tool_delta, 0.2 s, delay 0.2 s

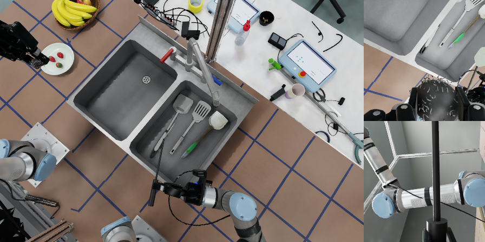R -97 684 -118, -96 -18 23, -19 98 0, 17. L -397 456 250, 44 84 -32, 89 -44 7, 40. Camera 976, -1 98 18, 100 1 0

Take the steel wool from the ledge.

R500500500500500500483 L501495491503502499460
